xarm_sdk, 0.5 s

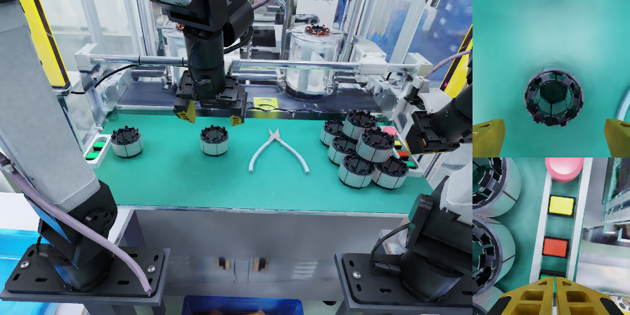R 253 -326 24, 40 7 -91, 13 -99 -2, 0. L 279 78 66, 29 -2 -96, -10 -100 0, 72. Camera -208 29 376, 77 0 -64, 2 -100 2
right.set_servo_cartesian([253.1, -326.4, 23.8, -179.0, -24.0, 7.1])
right.set_gripper_position(0)
left.set_servo_cartesian([278.9, 78.2, 65.6, -179.7, -16.7, -5.7])
left.set_gripper_position(652)

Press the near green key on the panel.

right.set_servo_cartesian([242.8, -321.2, -1.4, -177.8, -22.5, 6.1])
left.set_servo_cartesian([278.7, 78.4, 65.5, -179.7, -16.6, -5.7])
left.set_gripper_position(658)
